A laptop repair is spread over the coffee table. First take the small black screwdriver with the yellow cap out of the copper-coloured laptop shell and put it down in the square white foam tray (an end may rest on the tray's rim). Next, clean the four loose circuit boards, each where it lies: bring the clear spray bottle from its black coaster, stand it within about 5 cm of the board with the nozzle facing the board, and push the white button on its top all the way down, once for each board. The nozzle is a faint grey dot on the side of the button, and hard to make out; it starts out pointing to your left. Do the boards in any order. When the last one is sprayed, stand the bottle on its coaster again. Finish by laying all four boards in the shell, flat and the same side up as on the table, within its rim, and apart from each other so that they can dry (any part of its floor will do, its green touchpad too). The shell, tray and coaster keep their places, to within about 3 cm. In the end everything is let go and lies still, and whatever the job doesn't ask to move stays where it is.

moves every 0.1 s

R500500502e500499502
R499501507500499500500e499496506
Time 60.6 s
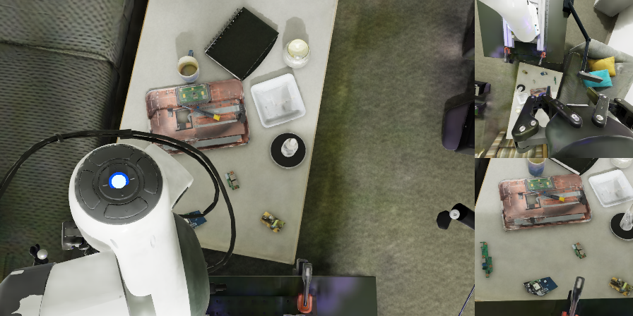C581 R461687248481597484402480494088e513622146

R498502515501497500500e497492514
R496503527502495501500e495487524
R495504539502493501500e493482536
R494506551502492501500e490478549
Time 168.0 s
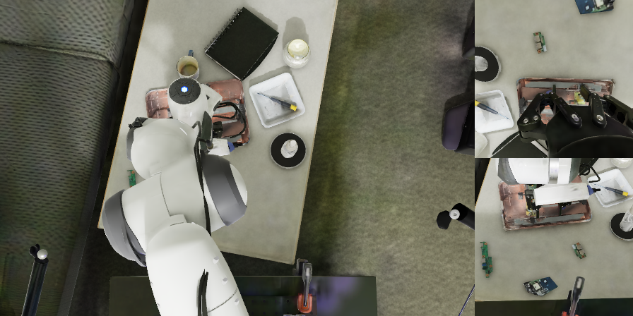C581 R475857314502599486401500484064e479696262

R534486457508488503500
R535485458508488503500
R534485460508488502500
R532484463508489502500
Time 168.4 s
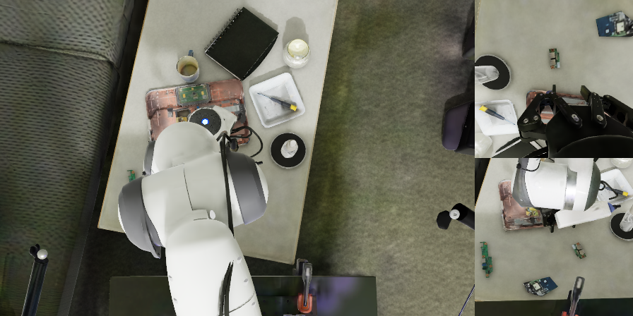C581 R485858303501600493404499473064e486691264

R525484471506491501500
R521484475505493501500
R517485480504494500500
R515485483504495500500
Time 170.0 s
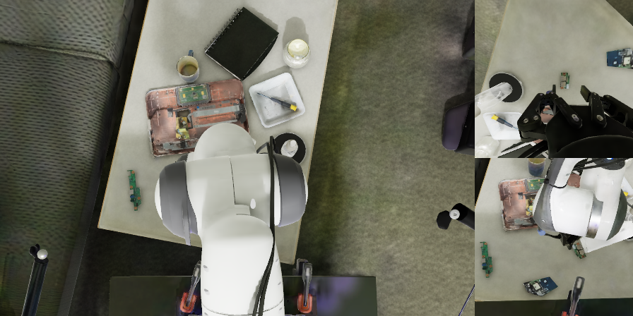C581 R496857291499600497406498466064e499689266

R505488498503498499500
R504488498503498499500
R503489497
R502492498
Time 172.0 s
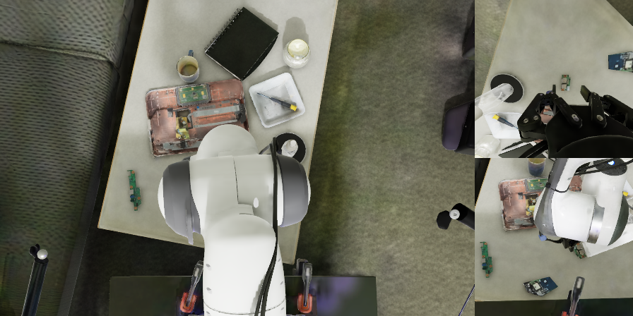C581 R497858289500600499407500464064e500690266

R500521504
R500516504
R500514504
R500513504
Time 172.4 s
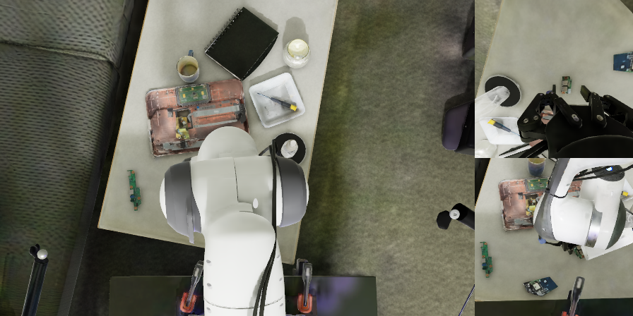C581 R497862289500600499407500464064e500695266

R500513504
R500513503
R500512502
R501511502
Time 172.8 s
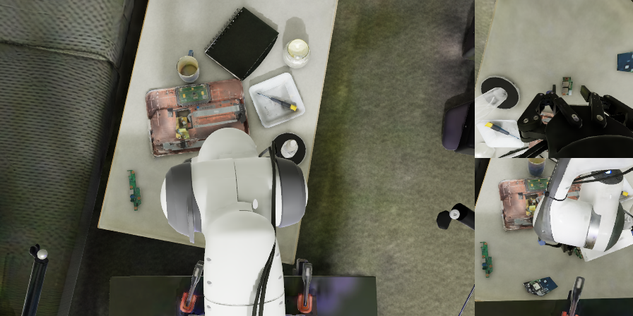C581 R497865289500600500406500465064e500697266

R501509502
R501507503
R501505503
R501504503
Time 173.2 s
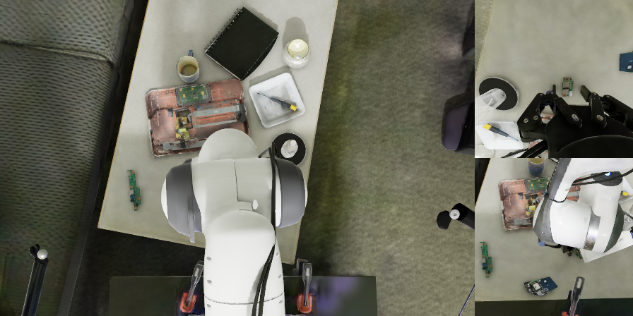C581 R497866290500600500406500465064e500698266

R501504502
R501504502
R501504501
R501503501
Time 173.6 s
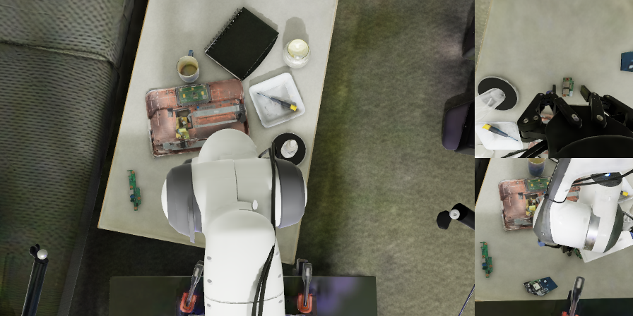C581 R497867290500600500406500465064e500699266

hold
hold
hold
hold
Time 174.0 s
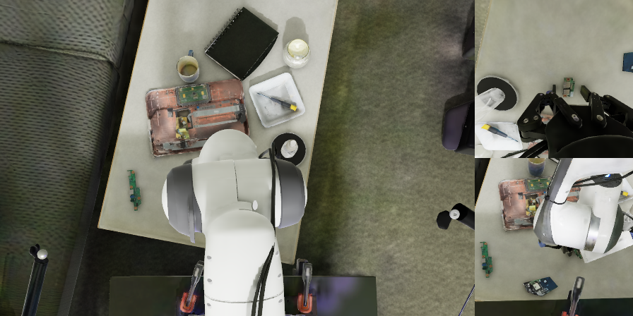C581 R497867290500600500407500464064e500699266

hold
hold
hold
R499499500499500500460
R499499500499500500460
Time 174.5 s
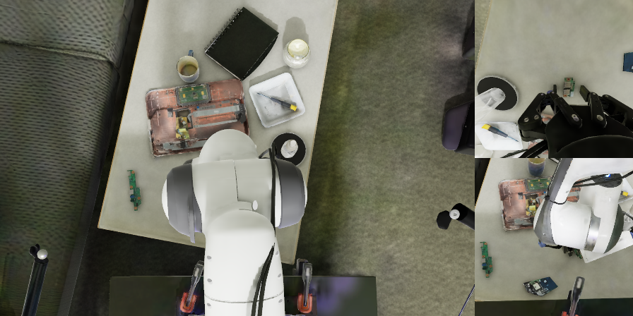C581 R497867290500600500407500464056e500699266

R499499500499500500460
R501500499499501500460
R502499496499501500460
R503497495499501499470
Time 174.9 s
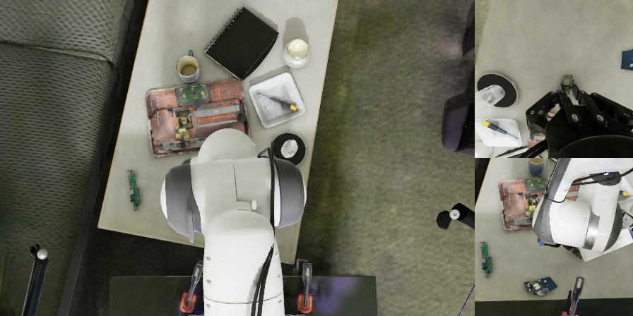C581 R496866291500600501407500463026e500699266

R502497495499501500474
R502497495499501500474
R502497495499501500474
R502497495
R502497495
R502497495
R502497495
R502485496
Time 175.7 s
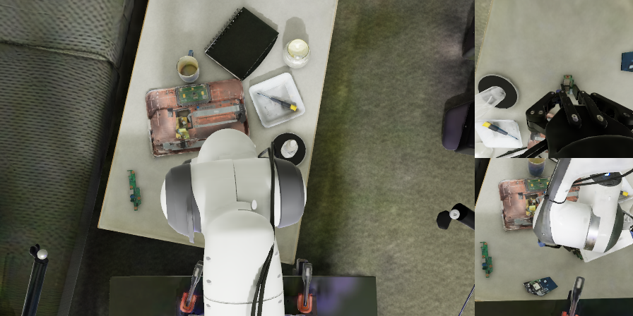C581 R497866290500600500407500463026e500698266

R501473498
R486460510500503500490
R472450521500505500490
R460458528500506500490
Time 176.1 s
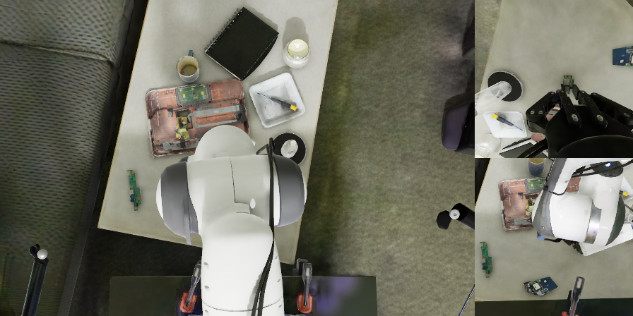C581 R495858293500600502406500466026e498691266

R453469529498505500490
R453482527498505500490
R464492521498504500490
R466499524498505500490
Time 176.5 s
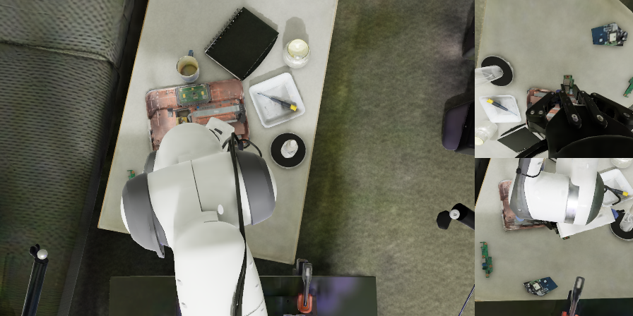C581 R482851300500600502405500470026e487685264

R466502527498505500490
R462502532498505500490
R466503529499504500490
R462505529499504500490
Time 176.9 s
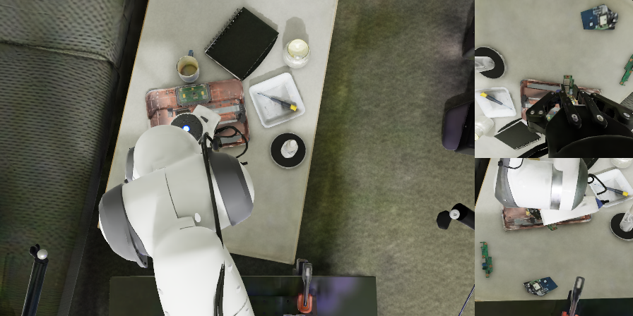C581 R473850307500600501404501474026e479685261

R461508529499505501490
R458510531499505501490
R464510527500504501490
R462511528500504501490
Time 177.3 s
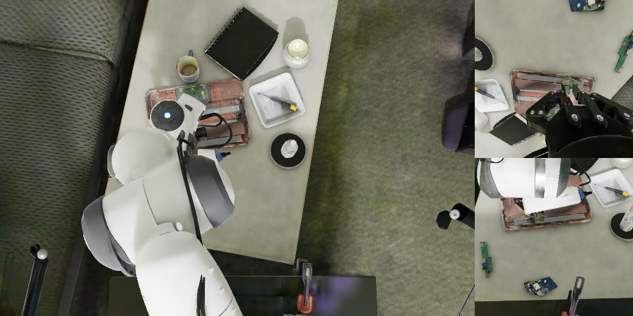C581 R464850314500600501403501478026e473688259

R460513529499505501490
R457513531499505501490
R463513527499504501490
R467519523500503501490
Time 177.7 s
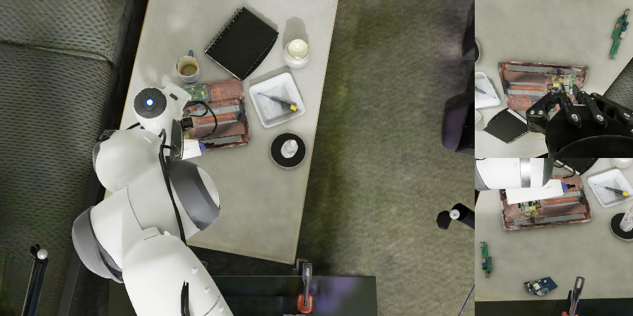C581 R455850321501600501402501482026e468693257

R473524518499503501490
R477526515499503501490
R481524513
R484523510
